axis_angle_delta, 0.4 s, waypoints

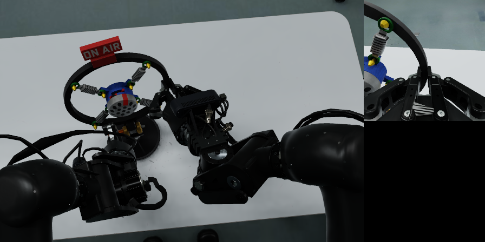R 490 3 214, 83 24 -50, 18 -97 -16, 14. L 425 145 81, 62 12 -78, 76 15 63, 16. Camera 159 14 1044, 28 -4 -96, -13 -99 0

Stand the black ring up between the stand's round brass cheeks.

right position: 0.6 0.1 -0.2; rotation: -0.26 0.96 0.05 2.6; gripper: 0.0
left position: 0.0 -0.2 0.1; rotation: -0.62 -0.09 -0.78 0.5; gripper: 3.2
